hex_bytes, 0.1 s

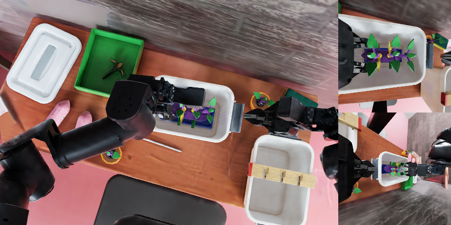R 223 897 143, -74 65 14, 19 0 98, 0. L 9 964 182, 29 95 -7, -17 -1 -98, 42. Camera 1049, 0 99 17, 100 0 0

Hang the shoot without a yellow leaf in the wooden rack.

800800800800800800FFF84A800728800800800FFF
